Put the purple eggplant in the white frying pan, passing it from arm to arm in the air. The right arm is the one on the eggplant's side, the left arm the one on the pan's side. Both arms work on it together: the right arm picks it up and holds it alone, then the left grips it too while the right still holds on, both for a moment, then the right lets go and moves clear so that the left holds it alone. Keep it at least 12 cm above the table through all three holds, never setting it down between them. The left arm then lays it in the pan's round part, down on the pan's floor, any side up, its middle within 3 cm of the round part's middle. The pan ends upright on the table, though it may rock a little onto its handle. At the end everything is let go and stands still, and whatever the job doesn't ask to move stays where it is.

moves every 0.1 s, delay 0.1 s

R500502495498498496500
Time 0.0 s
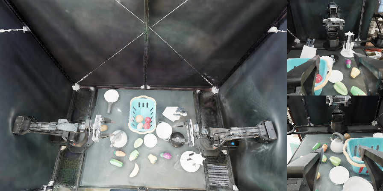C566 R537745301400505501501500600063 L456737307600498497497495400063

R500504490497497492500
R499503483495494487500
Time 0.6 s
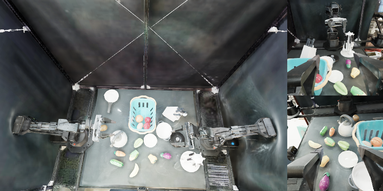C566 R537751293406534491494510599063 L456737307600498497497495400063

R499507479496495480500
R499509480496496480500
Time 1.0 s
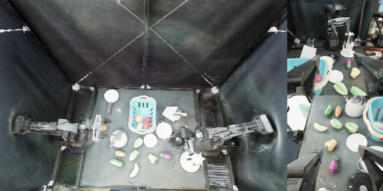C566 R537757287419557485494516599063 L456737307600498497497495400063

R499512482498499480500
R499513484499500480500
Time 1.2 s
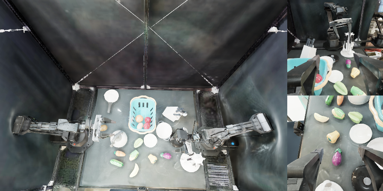C566 R537761284428568484496518598063 L456737307600498497497495400063

R499515485500500480500
R499517486500501480500
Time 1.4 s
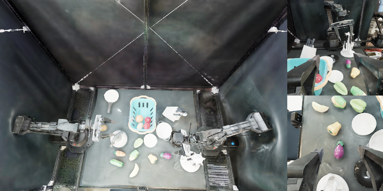C566 R538765282439578484499519598063 L456737307600498497497495400063

R499518487501502480500
R499519488501503481500
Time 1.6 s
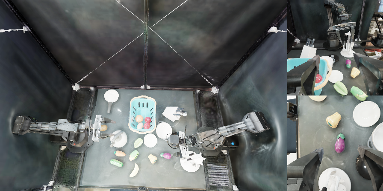C566 R538770280450585486503518598063 L456737307600498497497495400063

R499521489502504481500
R498521491503504481500
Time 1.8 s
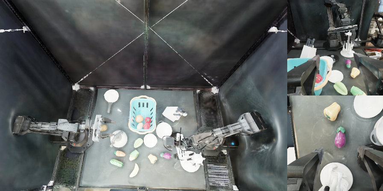C566 R538775278462592488508516598063 L456737307600498497497495400063

R499522492504504481500
R499522493504505483500
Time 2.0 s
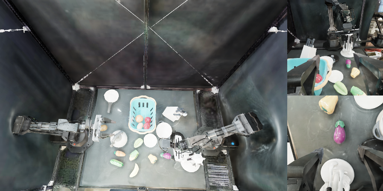C566 R539782277477597492515511598063 L456737307600498497497495400063

R498519494504504486500
R497514495503503489500
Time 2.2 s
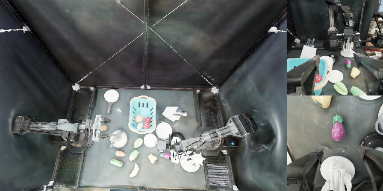C566 R539786277485599495518508598063 L456737307600498497497495400063

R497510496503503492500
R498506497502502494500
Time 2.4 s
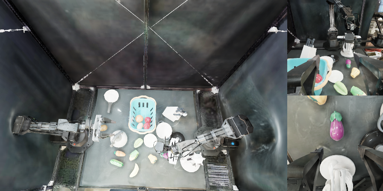C566 R539789277492600497520505598063 L456737307600498497497495400063

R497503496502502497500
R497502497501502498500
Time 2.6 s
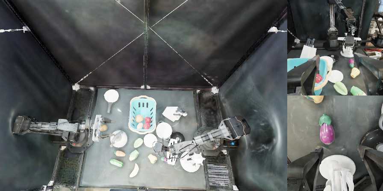C566 R540792277497600498522502598063 L456737307600498497497495400063

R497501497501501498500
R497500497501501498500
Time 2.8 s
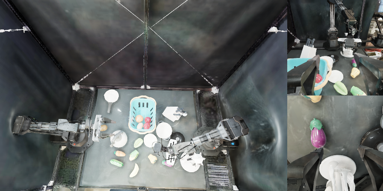C566 R540794277500600500523500597063 L456737307600498497497495400063

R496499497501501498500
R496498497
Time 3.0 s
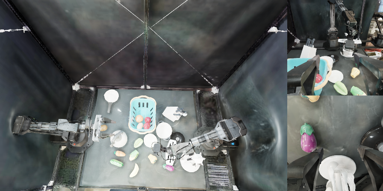C566 R540795277503600500523499597063 L456737307600498497497495400063

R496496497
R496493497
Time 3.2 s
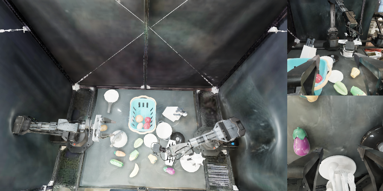C566 R540796277504600501524498597063 L456737307600498497497495400063

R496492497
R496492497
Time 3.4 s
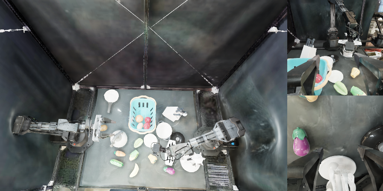C566 R540795276504600501524499597063 L456737307600498497497495400063

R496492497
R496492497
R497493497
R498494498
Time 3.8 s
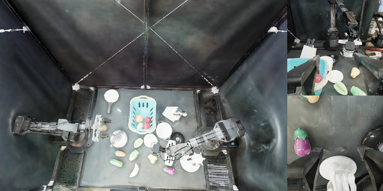C566 R539795276503600501524499597063 L456737307600498497497495400063

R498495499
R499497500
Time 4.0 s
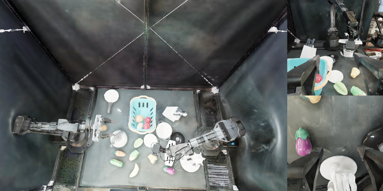C566 R539794276502600500524499597063 L456737307600498497497495400063

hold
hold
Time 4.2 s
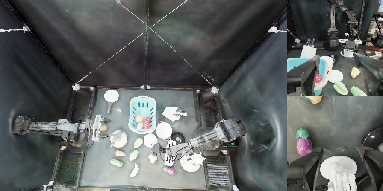C566 R539794276501600500524499597063 L456737307600498497497495400063

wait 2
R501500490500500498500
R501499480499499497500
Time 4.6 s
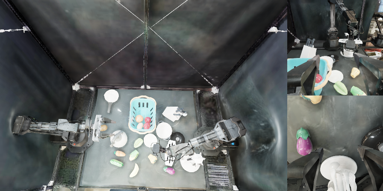C566 R539793275501600500524499597063 L456737307600498497497495400063

R502501467498497495500
R503504461498498494500
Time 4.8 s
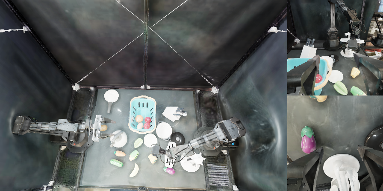C566 R539792270503600499523500597063 L456737307600498497497495400063

R503505469499498495500
R504509469499500494500
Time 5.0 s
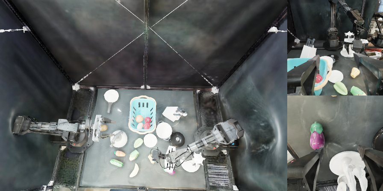C566 R539793264506600498521501598063 L456737307600498497497495400063

R504514466498503493500
R504512472498503494500
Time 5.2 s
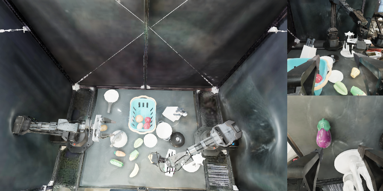C566 R539795257509599496523501597063 L456737307600498497497495400063

R506520479499504494500
R506526484500506493500
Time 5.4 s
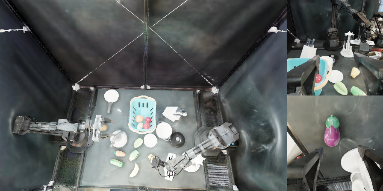C566 R540796254512599496525501597063 L456737307600498497497495400063

R506528486500507493500
R504518491500504495500
